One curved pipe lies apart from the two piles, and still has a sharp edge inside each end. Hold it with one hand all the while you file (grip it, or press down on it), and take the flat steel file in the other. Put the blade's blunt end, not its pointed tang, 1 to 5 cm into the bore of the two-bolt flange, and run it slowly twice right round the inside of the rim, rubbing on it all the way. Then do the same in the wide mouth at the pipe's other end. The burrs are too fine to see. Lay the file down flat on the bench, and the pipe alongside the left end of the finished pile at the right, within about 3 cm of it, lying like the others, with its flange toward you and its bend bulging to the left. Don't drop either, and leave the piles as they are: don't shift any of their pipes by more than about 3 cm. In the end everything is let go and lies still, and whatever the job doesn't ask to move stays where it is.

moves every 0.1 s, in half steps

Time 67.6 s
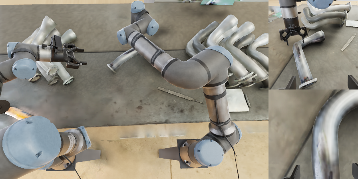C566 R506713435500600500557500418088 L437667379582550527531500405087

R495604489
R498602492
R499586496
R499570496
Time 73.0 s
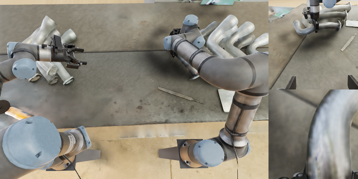C566 R583728428500600498585501552058 L437667379582550527531500405087

R504492501
R502492501
R502492501
R501494502
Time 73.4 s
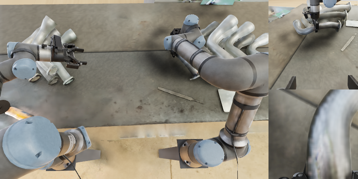C566 R584728428500600499585500552058 L437667379582550527531500405087

hold
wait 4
R506502498
R513502496
R527502494
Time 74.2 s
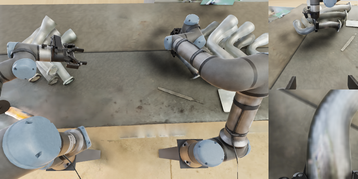C566 R584727428500600499585500552058 L437667379582550527531500405087

R541502490
R549502490
R553502488
R547506490
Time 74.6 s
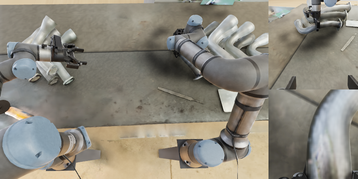C566 R590728427500600499585500552058 L437667379582550527531500405087

R539508490
R525508494
R515506495
R510502497
